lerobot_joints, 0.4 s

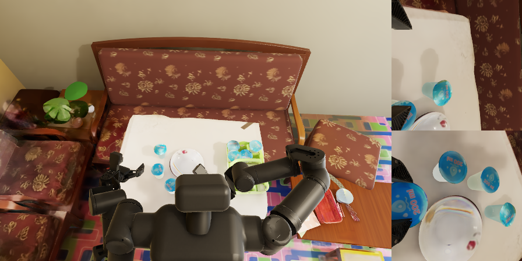R joints 90 -133 -65 -143 -105 23 -50, 283 11 107, 35 47 -81, 81 -59 1, 55. L joints 21 12 28 -153 -6 73 -49, 375 328 150, 78 -23 -58, -26 -96 3, 108. Camera -140 2 1232, 55 2 -84, 4 -100 0
{"right_j1.pos": 89.7, "right_j2.pos": -133.5, "right_j3.pos": -64.6, "right_j4.pos": -142.9, "right_j5.pos": -104.5, "right_j6.pos": 22.7, "right_j7.pos": -49.8, "right_grip.pos": 51, "left_j1.pos": 20.9, "left_j2.pos": 11.9, "left_j3.pos": 27.9, "left_j4.pos": -153.2, "left_j5.pos": -5.6, "left_j6.pos": 73.1, "left_j7.pos": -48.5, "left_grip.pos": 100}

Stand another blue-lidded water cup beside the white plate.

{"right_j1.pos": 92.6, "right_j2.pos": -135.0, "right_j3.pos": -63.0, "right_j4.pos": -140.8, "right_j5.pos": -101.3, "right_j6.pos": 21.7, "right_j7.pos": -49.3, "right_grip.pos": 39, "left_j1.pos": 20.9, "left_j2.pos": 11.9, "left_j3.pos": 27.9, "left_j4.pos": -153.2, "left_j5.pos": -5.6, "left_j6.pos": 73.1, "left_j7.pos": -48.5, "left_grip.pos": 100}
